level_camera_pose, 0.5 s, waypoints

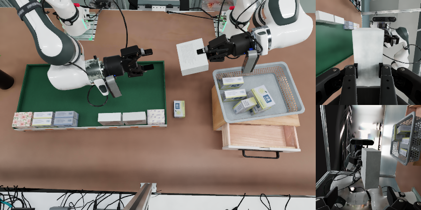R -19 592 372, 98 0 21, 2 100 -6, 87. L 154 596 393, -96 24 -13, -24 -97 -1, 34. Camera 1071, 0 95 32, 100 0 0
R495648343598500521502600494087 L538649348404524487476403499034

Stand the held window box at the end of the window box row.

R507647345599498515502600496088 L523647348401502485497400504000
